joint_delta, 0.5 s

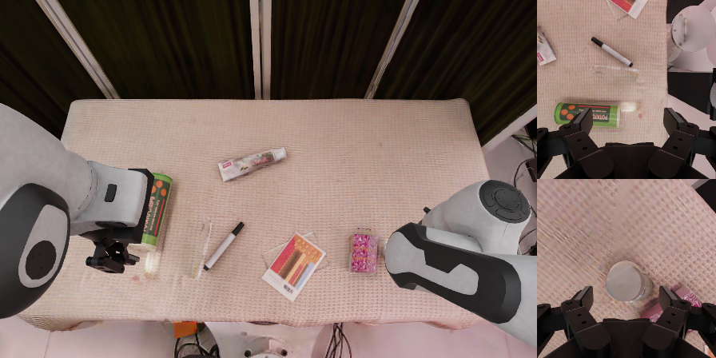R joints -12 2 1 -158 0 161 79, 384 -325 67, 1 0 -100, -71 70 -1, 74. L joints -2 -38 1 -155 -6 116 47, 337 222 290, 0 -10 -99, -100 1 0, 78. Camera 212 0 838, 39 1 -92, 4 -100 0

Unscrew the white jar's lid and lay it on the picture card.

R499560498510496546499496 L336734607514139677726501
